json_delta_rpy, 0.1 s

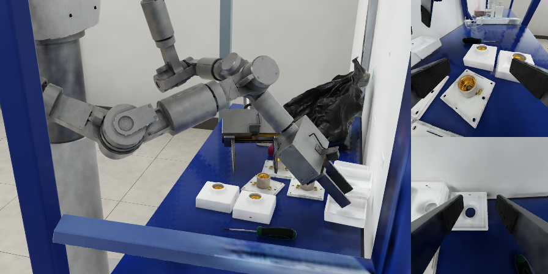R 698 -45 84, 70 -6 -71, -9 -100 0, 50. L 489 62 67, 21 -87 -45, -97 -22 -1, 93. Camera 635 -953 604, -24 88 -41, 97 26 0

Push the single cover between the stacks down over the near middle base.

{"right": {"position": {"x": -0.1, "y": -1.0, "z": -0.9}, "grip": 0.50}, "left": {"grip": 1.00}}
